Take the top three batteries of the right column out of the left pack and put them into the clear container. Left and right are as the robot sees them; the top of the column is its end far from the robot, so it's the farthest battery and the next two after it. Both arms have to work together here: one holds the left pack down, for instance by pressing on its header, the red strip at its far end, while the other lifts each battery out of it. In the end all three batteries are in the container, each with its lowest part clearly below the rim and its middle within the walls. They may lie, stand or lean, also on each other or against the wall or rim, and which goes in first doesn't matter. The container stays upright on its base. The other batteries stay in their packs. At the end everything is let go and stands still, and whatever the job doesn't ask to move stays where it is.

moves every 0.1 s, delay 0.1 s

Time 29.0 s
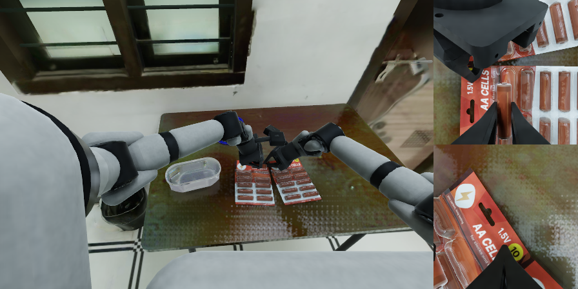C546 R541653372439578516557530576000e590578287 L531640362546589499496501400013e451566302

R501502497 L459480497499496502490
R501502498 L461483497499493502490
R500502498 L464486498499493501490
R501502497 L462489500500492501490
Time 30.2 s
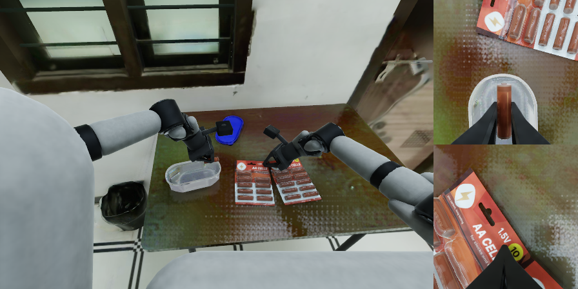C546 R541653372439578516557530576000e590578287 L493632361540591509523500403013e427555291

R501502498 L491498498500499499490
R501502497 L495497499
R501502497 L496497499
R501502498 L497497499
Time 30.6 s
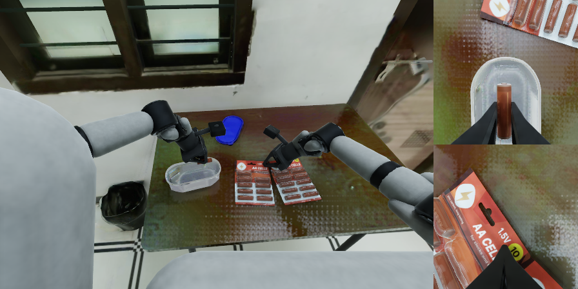C546 R541653372439578516557530576000e590578287 L489632361539591510525500403013e425554289

R501502498 L495497499
R501502498 L494498498
R501502497 L496498498499500499490
R501502497 L499498498
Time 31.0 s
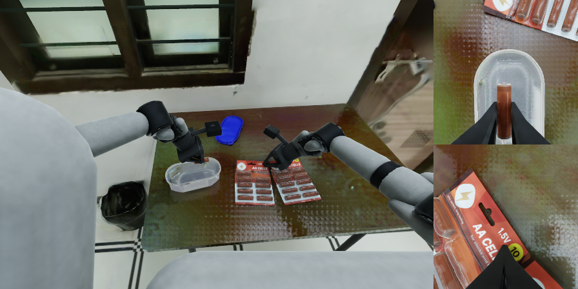C546 R541653372439578516557530576000e590578287 L486633361539591511526501403013e424554288

R501502498 L502497498
R501502498 L502497498
R501502498 L502497498
R501502497 L502497498
R501502498 L503497498
R501502498 L503497498
R501502498 L502498498
R501502498 L502498499
R501502497 L502498499
R501502497 L501498499
R501502498 L501498499
R501502498 L501498499
R501502497 L501498499
R501502497 L501498499
R501502498
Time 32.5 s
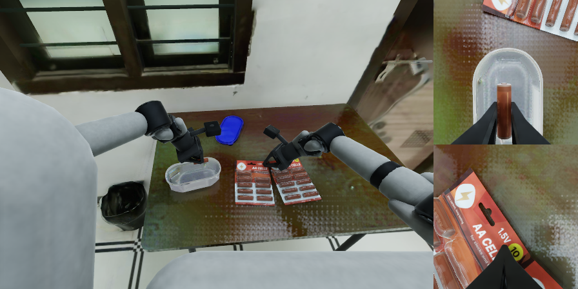C546 R541653373439578516557530576000e590578287 L487632361540591510525500403013e424553288

R500502498
R501502498
R501502498 L505505502500500501490
R501502497 L509511503500500502490
R501502497 L511520503499501504490
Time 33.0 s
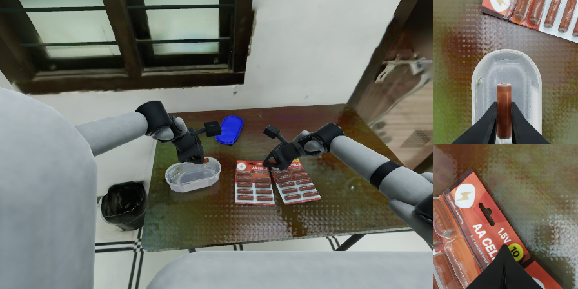C546 R541653373439578516557530576000e590578287 L489633361540591510525500403013e425555289

R501502498 L506527502498500506490
R500502498 L502530498498500506490
R501502498 L502527497498500504490
R501502497 L499523498
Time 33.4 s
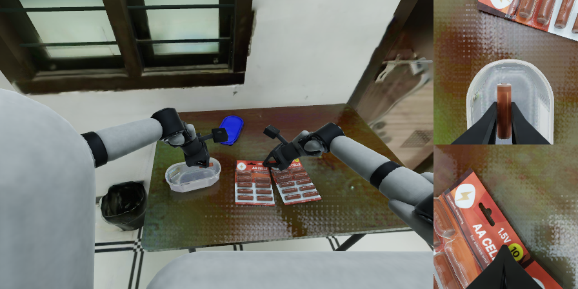C546 R541653373439578516557530576000e590578287 L491642362535593508525500403013e430559292

R501502497 L499521498
R501502498 L500517498
R500502498 L500514499
R501502498 L500509500501500501514
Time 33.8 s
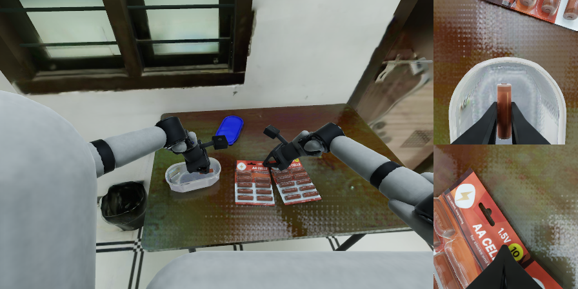C546 R541653373439578516557530576000e590578287 L490648362534594507525498403013e431562292

R501502497 L499505500501500501505
R501502497 L499503501
R501502498 L499502501
R501502498 L499502501
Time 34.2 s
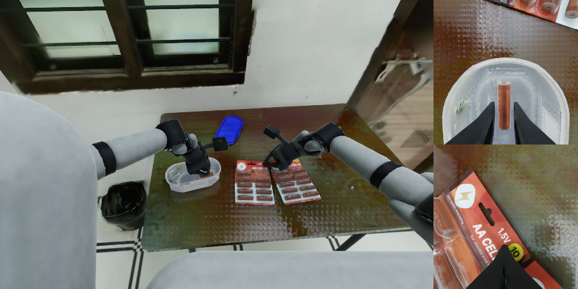C546 R541653373439578516557530576000e590578287 L490648361535594507525498403018e432563292

R501502498 L499502501
R501502497 L499502501
R501502497 L499502501
R501502498 L499502501
R501502498 L499493499
R501502498 L499484499
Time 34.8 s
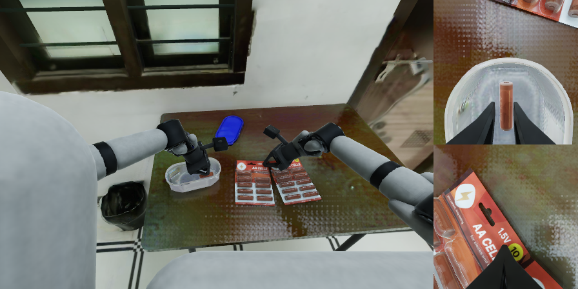C546 R541653373439578516557530576000e590578287 L490649362534594508525499403018e431562292

R501502497 L500473499
R501502498 L498464501
R501502498 L510461498500502500500
R501502497 L522463495499504499500
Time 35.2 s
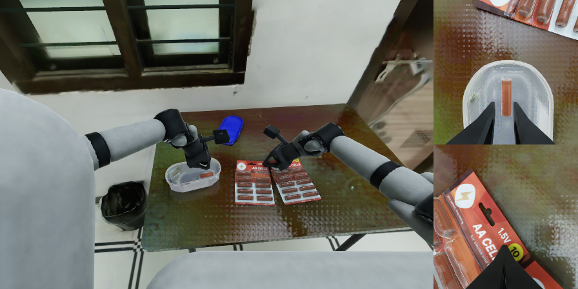C546 R541653373439578516557530576000e590578287 L491637362533594509524501403018e430558293

R501502497 L532478493499507498500
R501502498 L538492492499509496500
R500502498 L538499491499509496500
R501502498 L538501491499510496500
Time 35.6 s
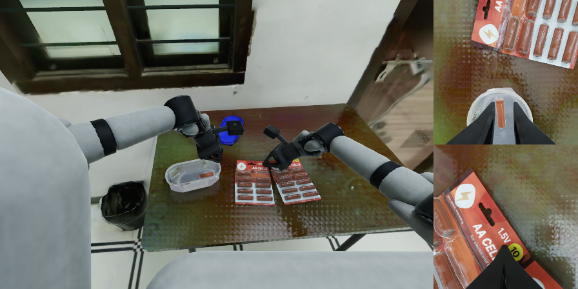C546 R541653373439578516557530576000e590578287 L505631360538592505514500401018e433556295

R501502497 L537503493500510496500
R501502497 L535504493500509497500
R501502498 L535508493499509497500
R501502498 L533511494499509497500
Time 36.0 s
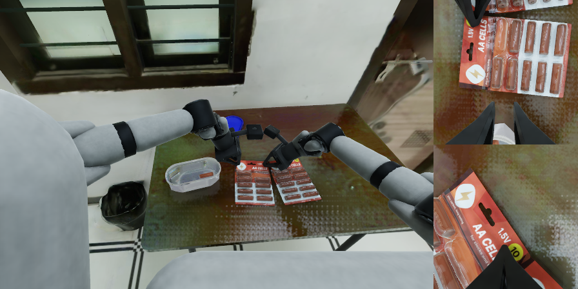C546 R541653373439578516557530576000e590578287 L518632358543590501502501400018e439559298

R501502498 L527511494499507497500
R501502497 L522511494499504498500
R501502497 L516511496
R501502498 L513510496
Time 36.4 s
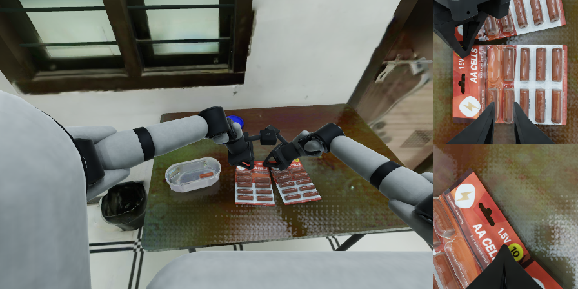C546 R541653373439578516557530576000e590578287 L527637357545589498496500400018e444563300

R500502498 L511507497
R501502498 L507505499
R501502497 L505505500
R501502497 L504506499
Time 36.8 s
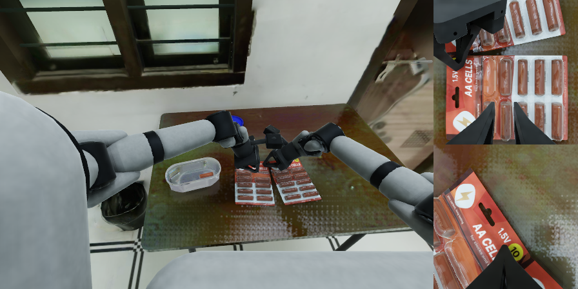C546 R541653373439578516557530576000e590578287 L531639356545589498495500400018e447565301

R501502498 L505507499
R501502498 L506506499
R501502497 L506505499
R501502497 L504503499
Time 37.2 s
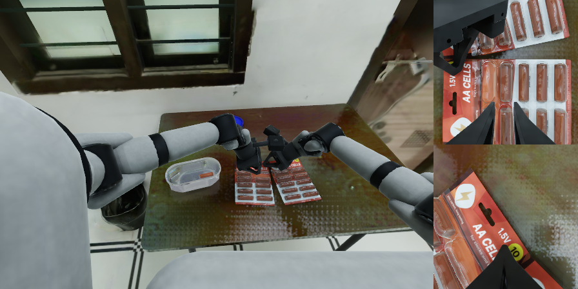C546 R541653373439578516557530576000e590578287 L533641356545589498495500400018e449566301

R501502498 L501502499
R501502498
R501502497
R501502497
R501502498
R500502498
R501502498
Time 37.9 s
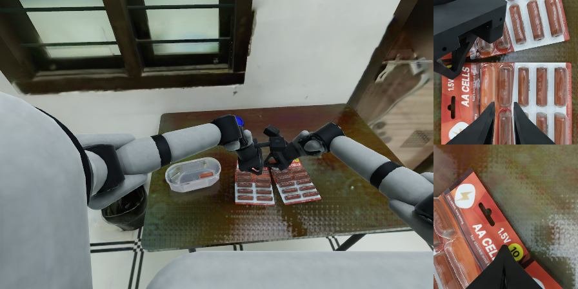C546 R541653373439578516557530576000e590578287 L533641356545589498495500400018e450567301

R501502498
R501502497
R501502497
R501502498
R501502498
R501502497
R501502497 L502505500
R501502497 L505510500
R501502498 L508513498
R500502498 L510511498
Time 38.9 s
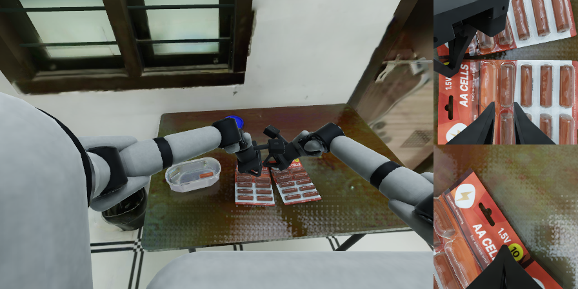C546 R541653373439578516557530576000e590578287 L533645356545589498496500400018e451568301

R500502498 L508506499
R501502498 L506505499
R501502498 L506505500
R501502498 L506505499
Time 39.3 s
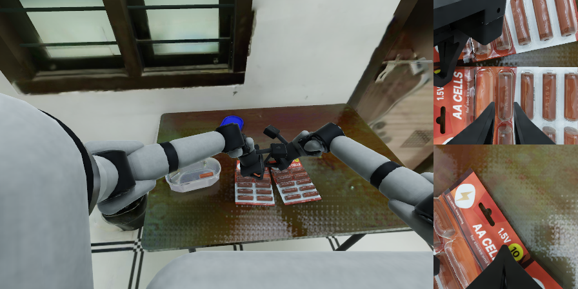C546 R541653373439578516557530576000e590578287 L535648356545589498496500400018e454570301

R501502498 L506504499
R501502498 L506504500
R501502498 L505503500
R501502498 L505502500
